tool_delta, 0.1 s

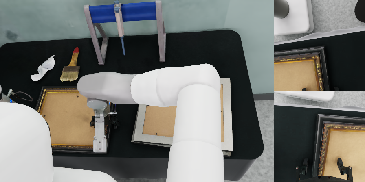R -244 855 366, -16 99 0, -99 -16 -2, 69. L -543 855 392, 16 99 -3, -97 16 19, 68. Camera 875, -12 85 51, 99 14 0

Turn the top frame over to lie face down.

R500500504500500500499 L500502505499500500501
